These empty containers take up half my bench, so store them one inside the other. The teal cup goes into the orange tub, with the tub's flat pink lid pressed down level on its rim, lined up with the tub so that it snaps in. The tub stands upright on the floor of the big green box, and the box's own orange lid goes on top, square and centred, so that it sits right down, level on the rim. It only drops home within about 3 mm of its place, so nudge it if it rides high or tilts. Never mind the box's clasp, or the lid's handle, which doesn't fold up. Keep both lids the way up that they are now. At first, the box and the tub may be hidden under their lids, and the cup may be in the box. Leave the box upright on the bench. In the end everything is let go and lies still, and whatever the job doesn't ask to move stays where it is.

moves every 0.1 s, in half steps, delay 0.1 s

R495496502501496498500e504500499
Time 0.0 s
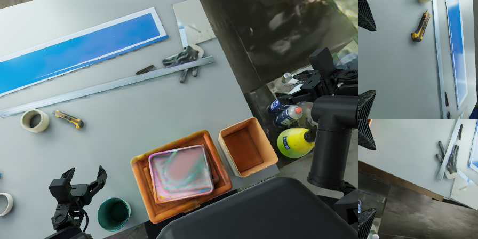C574 R597693337462582542575502566095e595649232 L418721273496561579600497507095e469644160

R479484506504488493500e516496501
R455468508507474485500e532492500
R431460504509460480500e547486503
R406460489508450477500e560480504
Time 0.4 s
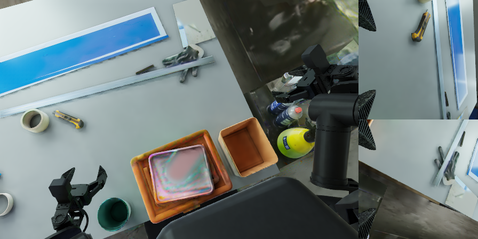C574 R588687339462584539563493577095e601647233 L418721273496561579600497507095e469644160

R388472464506442475500e567474502
R375486432504434476500e571470501
R373504395499430478500e574464500
R382520363494430481500e573460502
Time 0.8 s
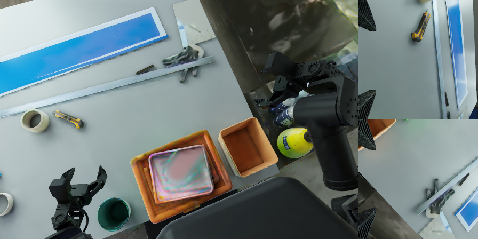C574 R563683326461589525522483596095e614641234 L418721273496561579600497507095e469644160

R401530337489434483500e569456502
R425534322484438484500e563456502
R450530324483446488500e554458504
R471524342482456492500e544464502
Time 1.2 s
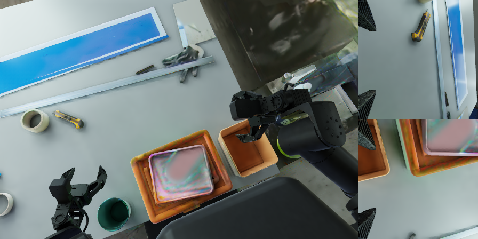C574 R546689293465594500477492597095e626634234 L418721273496561579600497507095e469644160

R488516375485466495500e533470503
R497508423491480497500e520482503
R502504469497492497500e508492501
R501502492
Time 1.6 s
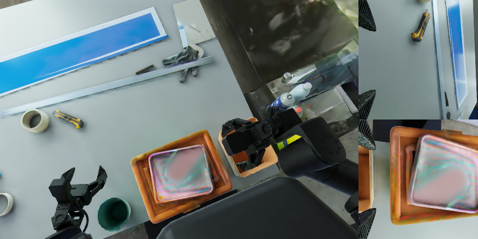C574 R544691276468594488462499593095e631629234 L418721273496561579600497507095e469644160

hold
hold
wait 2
L508494503499506502500e497498497
L527478507498522506500e484494490
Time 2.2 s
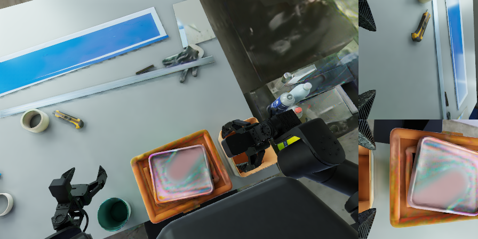C574 R544691275469594487462500592095e631629235 L419721273497561579600498505095e468644159

L554458510494542511500e470488481
L578444501489558515500e456482474
L597436487485570518500e447474469
L609436465480576521500e440468467
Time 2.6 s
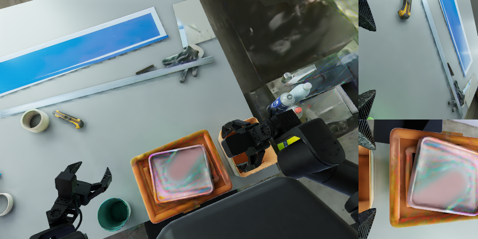C574 R544691275469594487462500592095e631629235 L434711272522568570594506465095e460641155

L611440441476576521500e436464470
L607440422474574521500e438462472
L594442411474566521500e440460477
L579444411475558517500e445462481
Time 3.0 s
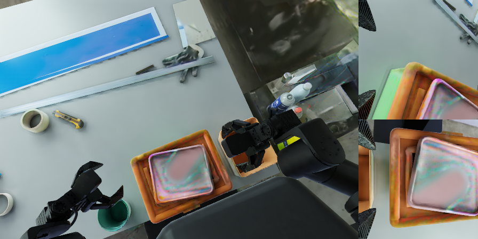C574 R544691275469594487462500592095e631629235 L455699257539584538562507422095e448634150

L563450416478548514500e453466488
L542460434483534511500e465474492
L527476458490520505500e479484495
L511490485497508501500e492492497
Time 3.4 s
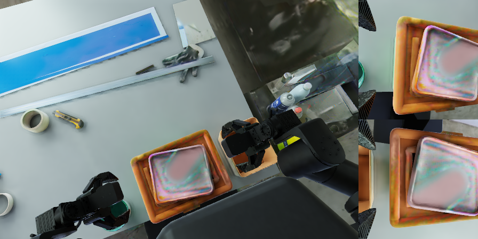C574 R544691275469594487462500592095e631629235 L464691243539590517539500408095e441629148

L501500496
hold
hold
hold
R499508497500500500460 L508506503500500500460
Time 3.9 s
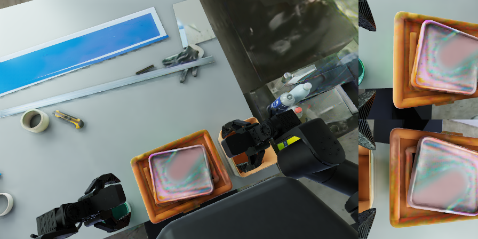C574 R544691275469594487462500592095e631629234 L465691243539591516538500408095e440628148

R496516494499500502460 L517514506500500500460
R494520492497502501460 L523518508500500500460
R495520490498502499460 L524518510500500500460
R496516494500500500460 L520514509500500500460
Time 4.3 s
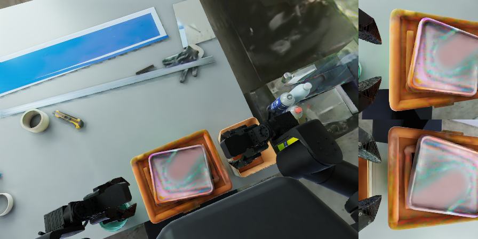C574 R543694274468594488462500593048e630630234 L468694244539591516538500407049e441629149

R498510495500500500460 L511508504501500498460
R499504497498500499470 L504502501501500498470
R499502497497500501484 L500500500500500500484
R500502500499502502495
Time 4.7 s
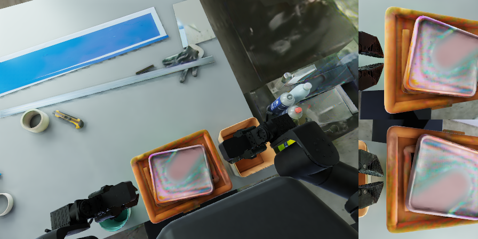C574 R543695274468594487462500592004e630630233 L469695244539591516538501407004e441630149

hold
hold
R498512499 L502512501
R496522499 L504522501
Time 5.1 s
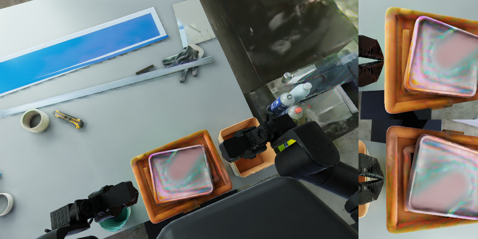C574 R543696274468594488462499593001e630630233 L469695245539591517538501407002e442631150

R497528497 L504528499
R497528497 L504526501
R498516495 L502516501
R494506494 L506506502
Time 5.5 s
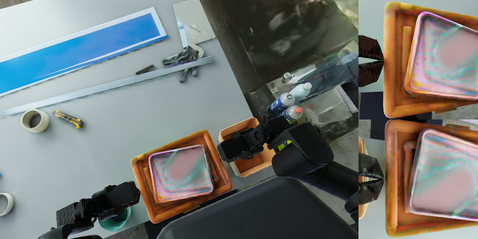C574 R542700274468594487463500593001e629631232 L470700244539591516538500407002e442631150

R491502495 L509500505
R491500497 L509500505
R489500496 L511500504
R487500494 L515498505
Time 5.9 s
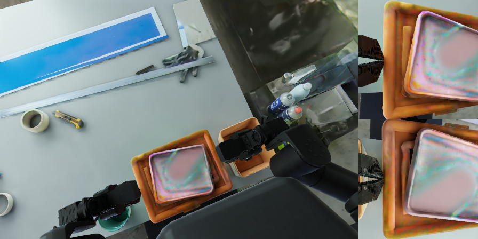C574 R541701274469594488463500593001e628632232 L470701245538591516538501408002e443632150

R484498490 L520498505
R484498490 L518496504
R485496489 L518496502
R486496487 L518496502
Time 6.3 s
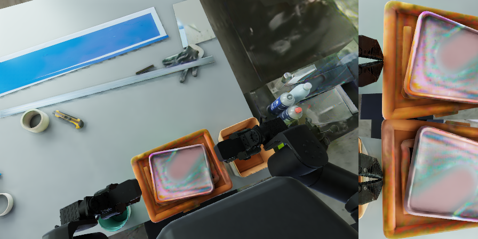C574 R541701274470595489464500593001e627633232 L470701246537592516539501408002e443632151

R486496487 L516496501
R486486487 L517486499
R486476487 L517476499
R485468489 L516466501
R485464489 L518464502
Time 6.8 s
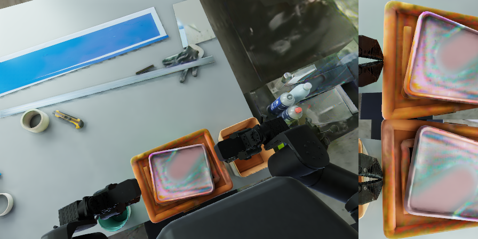C574 R541698274470595488464500593001e628632233 L470698245537592516539500408001e442632151

R484462490 L518462502
R484462490e506494521 L518462504
R485474489499496504500e506492521 L516472503501504496500
R486488485499494504500 L516484503
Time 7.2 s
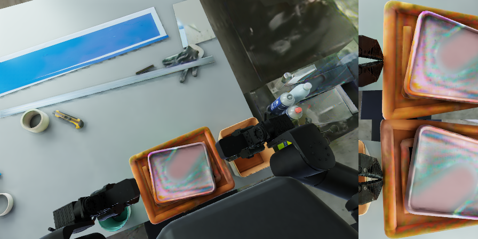C574 R541693275470595489464499593001e628632235 L471693246537592516539500408001e442632152

R486494485496496505500 L516492501
R486494485496496505500 L516492501
R486494485497496503500 L519494500
R487496483 L519494500
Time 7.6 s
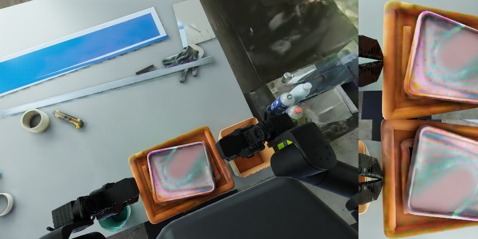C574 R541692275470595489464499593001e629631237 L470692246537592516539500408001e441632152

R486496485497496503500 L519494500e494496500
R486496485496496505500 L519494500502502494500e494496500
R488496485 L519492500502504494500
R489496483 L520492498502504494500
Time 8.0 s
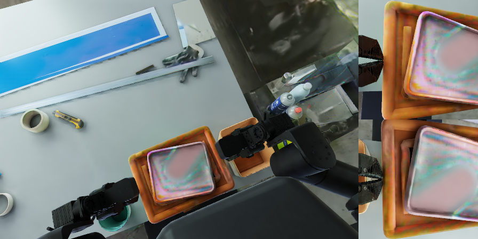C574 R541692275470595489464499593001e629631237 L470693246537592516539501408001e440632152

R489496483 L520492498501504496500
R488496485 L519492500
R488496485 L519492500
R488496485 L519492500502504494500
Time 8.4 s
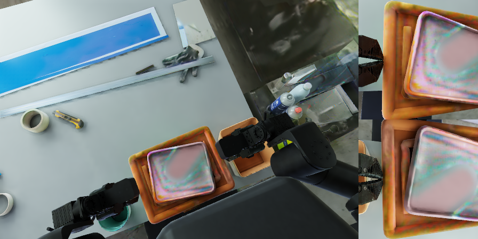C574 R541692275470595489464499593001e629631237 L470693246536592516539501408001e440632152

R487496483 L519492500502504494500
R487496483 L519492500
R487496483 L520494498
R487496483 L520494498
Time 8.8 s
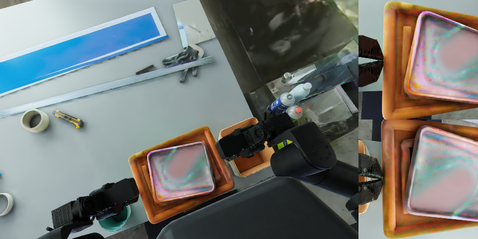C574 R541692275470595489464499593001e629631237 L470693246537592516539501408001e440632152

R488496485 L519492500
R488496485 L519492500
R487496483 L519492500
R485492495 L515488511
R483488507 L514484522
R480486514 L512484527
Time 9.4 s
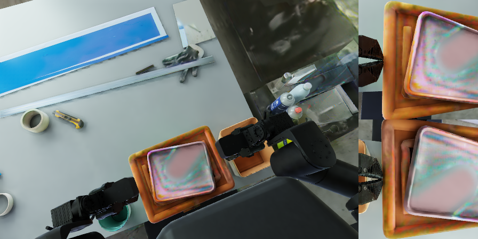C574 R541692276470595488463500593001e628631238 L470691248537591516539501408001e439632154

R478484516 L511484529
R478484516e492500535 L509484529e477510537
R478484516e495496539 L511486529e473506537
R483488507 L515488518
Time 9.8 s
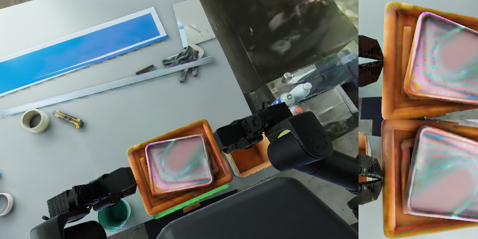C574 R539690282469594488464500593001e627632243 L468689253537591517539501408001e436635160

R483488507 L515488518
R481488506 L514488522
R478486514 L512486527e476502538
R478488514e495494534 L512486527e472500539
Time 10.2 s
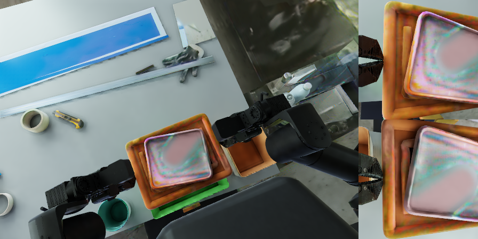C574 R539688287470595489464500593001e625631248 L468688258537591517539501408001e433635166

R477486513e496490537 L510486527
R480486514 L514486526
R482490504 L516488516
R482492504 L515490518e480496527
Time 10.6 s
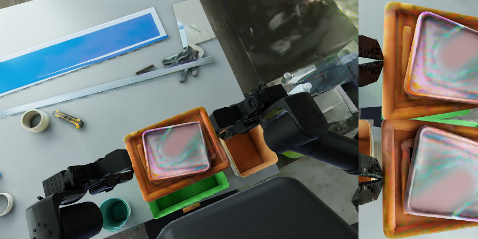C574 R537686292469595489464499593001e624630254 L466686263537591517539501408001e429635172

R480492508e493494527 L512492521e476494534
R477488513e493490532 L508490526
R480488514 L512490527
R480490514 L514490528
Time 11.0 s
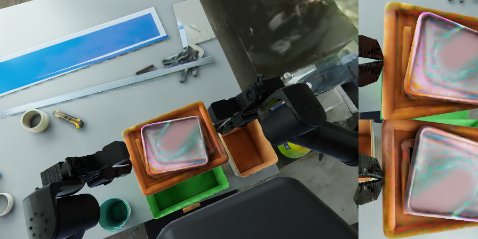C574 R536685297469594488464500593001e623629259 L465685268537591517539501408001e426635177

R478492514 L512490527e485496537
R479492506 L513490517e480490527
R478492503499496504500e494490523 L511492518
R478494507e493488527 L511494523
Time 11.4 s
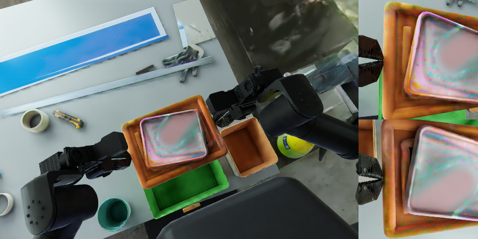C574 R535685301469595489464499593001e621628262 L464684273537591517539501408001e424634183

R480492514497496503500 L512492525
R480494516497496503500 L514492528
R478494516499496504500 L511492529e488494536
R476494515499496504500 L509492529e486490535
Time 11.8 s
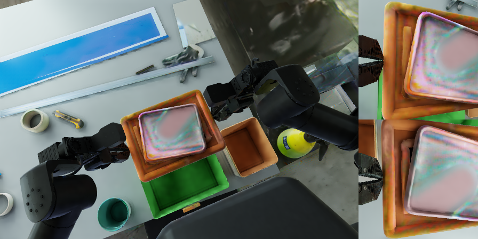C574 R534684307470595489465499594001e620627267 L463684278538591517539501408001e423634188

R476494502496496505500e494492519 L509494518
R478494503496496505500e493490521 L511496518
R480494510499494504500 L513496523
R478494516499496504500 L514494528
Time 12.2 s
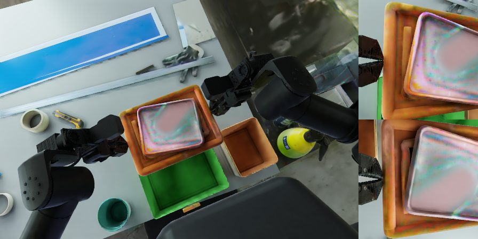C574 R533684312470595489464499593001e618625270 L461684283537591517539501408001e421633193

R476496515 L512494527e493492532
R476496515497496503500 L512494527e491490533
R475494512497494503500 L507494528
R476494502498494506500e492492516 L510494520
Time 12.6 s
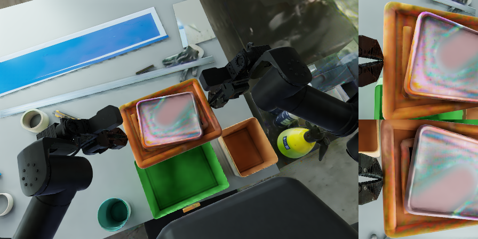C574 R531684317470595489464500593001e616625273 L460684289538591517539501408001e421632198

R479498506498496506500e495490515 L513496519
R482502511 L515500524
R478502516 L514502528
R476502515 L510502527
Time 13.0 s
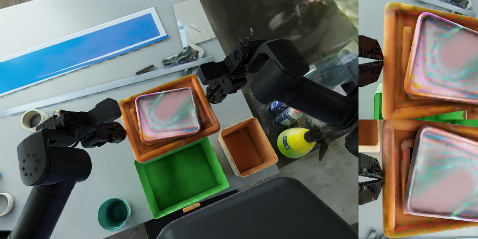C574 R530684322470595489464500593001e614624276 L459684293537591517539501408001e421632202

R476502515 L510502527
R476502515 L511502529e499494529
R479500506 L513500519e497492522
R476506502 L512504515
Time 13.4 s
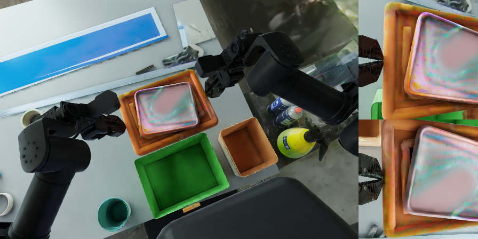C574 R529686327470595489464499593001e611624278 L458685298538591517539501408001e421631206

R475514504 L511512517
R477518507 L512516521
R478516507 L512516521
R477516507e483498511 L512516521
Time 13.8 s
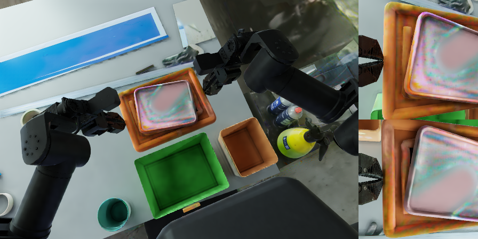C574 R528689330470595489464500593001e608624279 L457689302538591517539501408001e422632209

R477516507 L512516521
R480508502 L514508513
R480512495 L516512508
R480520495 L516520510
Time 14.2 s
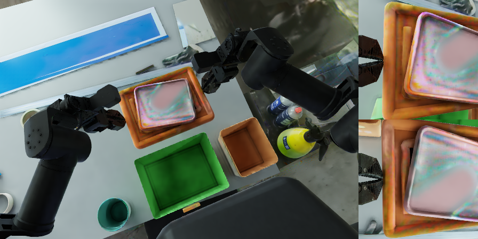C574 R528693333469595489464499593001e606624280 L456693305538591517539501408001e424632211

R481526494 L516524508
R481526494 L516524508
R481526494 L516524508
R481526494 L515524507
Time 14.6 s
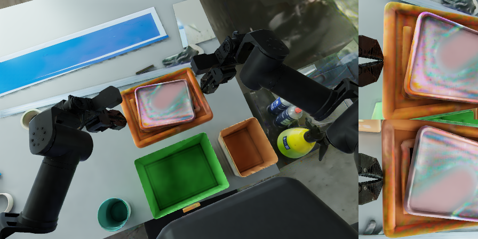C574 R527698335469595489464499593001e605625280 L456699306538591517539501408001e425633212

R480516491 L515514505
R480516489 L516514503
R482522490 L518520504
R483528488 L519526500
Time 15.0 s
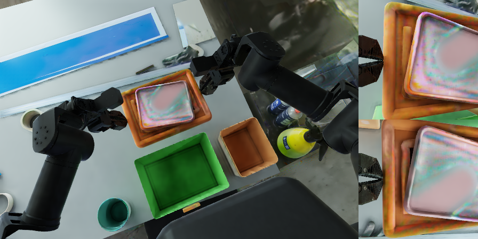C574 R527703335469595489463499593001e603626280 L456703307537591517539501408001e426634212

R484528486 L520528498
R482528485 L517526499
R484528486 L519526500
R484518486 L519516500
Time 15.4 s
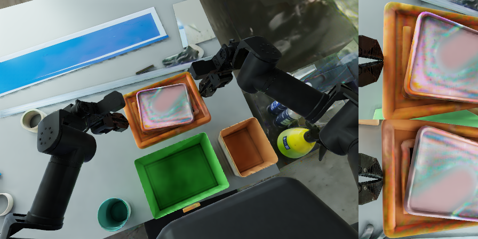C574 R527709335469594488463499593001e601627280 L456709307537591517539501408001e428635212

R484518486 L519516500
R481524487 L516520501
R484530486 L520526498
R484528486 L520526498
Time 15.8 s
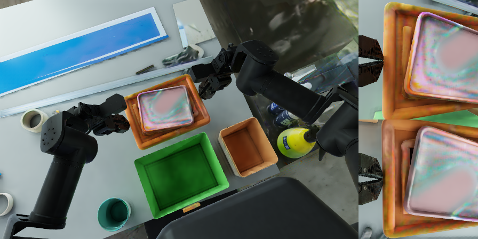C574 R527714335469594488463500593001e600628279 L456714306537591517539501408001e429636212

R484528486 L520526498
R482528485 L517526499
R484518486 L519516500
R483518488 L519516500
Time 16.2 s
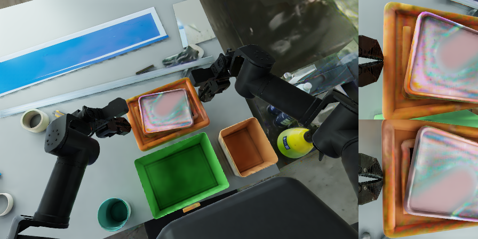C574 R527719334470594488463500593001e598630279 L456719306538591516538500408001e430637213

R482522490 L518520502
R484526486 L519526500
R483526488 L519526500
R483528488 L519524500
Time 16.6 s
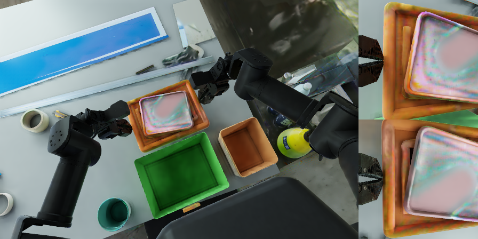C574 R527725334469594488463500593001e596631278 L456725305538591516538501408001e432637213

R481528487 L517524499
R480516489 L516514501
R482514490 L518514504
R482520492 L518520504
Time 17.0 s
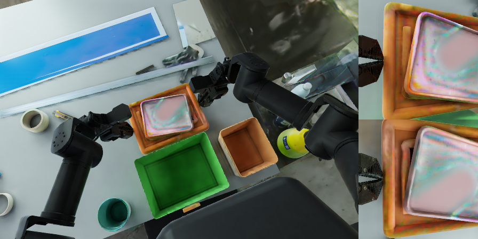C574 R528730333469594488463500593001e593632278 L456730305538591516538500408001e434638214

R482526490 L518524502
R480524491 L516524503
R481524494 L518522504
R481522494 L518522504
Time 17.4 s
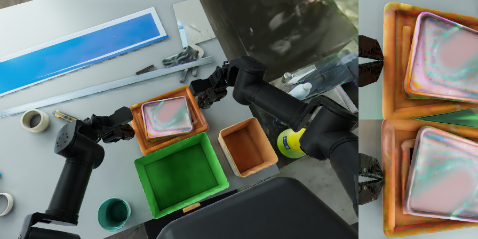C574 R528736333470594488463500593001e590632278 L456736304538591516538500408001e435639216

R482522492 L517520506
R479520493 L515520505
R479514493 L515514507
R479508495 L515508507
